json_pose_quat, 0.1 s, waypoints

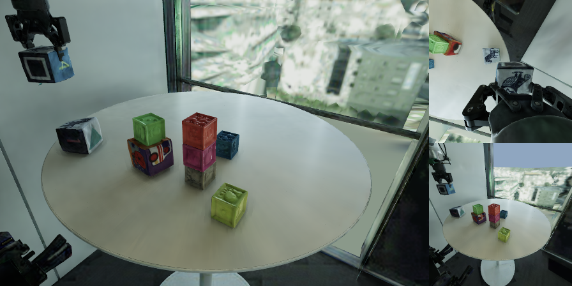R 477 340 232, 3 1 -100, -43 90 0, 74. Camera 146 -404 386, 73 47 -49, 56 -83 4
{"arm": {"position": [0.477, 0.340, 0.232], "rotation": [0.015, -0.222, 0.975, 0.001], "gripper": 0.074}}

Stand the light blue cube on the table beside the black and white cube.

{"arm": {"position": [0.486, 0.366, 0.153], "rotation": [0.001, -0.224, 0.974, 0.001], "gripper": 0.034}}
